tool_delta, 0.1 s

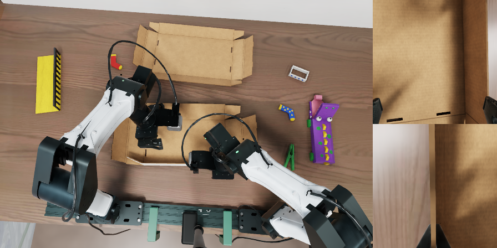R 96 880 150, -23 97 6, 1 -6 100, 2. L -70 813 232, 37 91 -20, -4 -20 -98, 87. Camera 925, 1 95 31, 100 -1 0

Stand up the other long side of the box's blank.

R515460502502499505498 L493500486503500502501
